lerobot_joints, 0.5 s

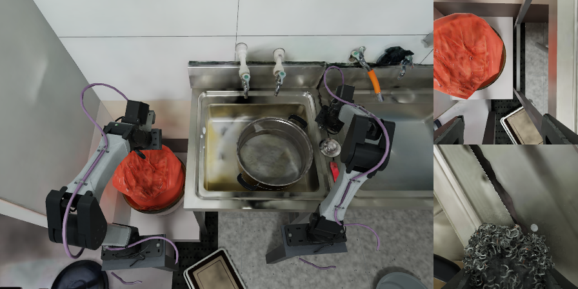R joints -19 117 74 -23 -2 19, 439 -455 193, 41 -11 -91, -57 -80 -16, 40. L joints -14 84 65 -47 -1 -11, 330 231 315, 39 -8 -92, -7 -100 6, 53. Camera -127 23 1137, 46 -2 -89, -7 -100 -1
{"right_j1.pos": -18.7, "right_j2.pos": 116.7, "right_j3.pos": 74.4, "right_j4.pos": -22.8, "right_j5.pos": -1.6, "right_j6.pos": 18.8, "right_grip.pos": 44, "left_j1.pos": -13.8, "left_j2.pos": 83.8, "left_j3.pos": 64.7, "left_j4.pos": -47.4, "left_j5.pos": -0.8, "left_j6.pos": -10.5, "left_grip.pos": 59}

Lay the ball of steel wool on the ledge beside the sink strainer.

{"right_j1.pos": -22.2, "right_j2.pos": 121.8, "right_j3.pos": 76.6, "right_j4.pos": -19.2, "right_j5.pos": -4.4, "right_j6.pos": 11.4, "right_grip.pos": 0, "left_j1.pos": -13.8, "left_j2.pos": 83.8, "left_j3.pos": 64.7, "left_j4.pos": -47.4, "left_j5.pos": -0.8, "left_j6.pos": -10.5, "left_grip.pos": 60}
